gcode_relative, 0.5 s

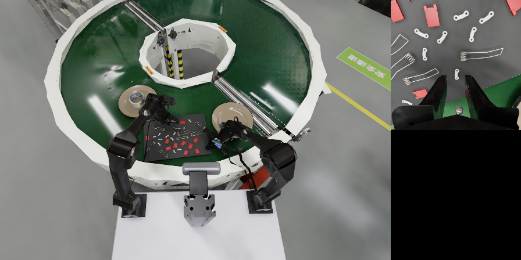R 255 -67 29, -2 44 -90, 73 62 29, 0. L 390 146 67, 10 -6 -99, 39 92 -1, 23. Camera -138 11 997, 46 -2 -89, -4 -100 0

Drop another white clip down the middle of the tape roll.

T2 G91 G1 X-0.4 Y0.8 Z0.4 A0.2 B0.0 C-0.6 S22.8
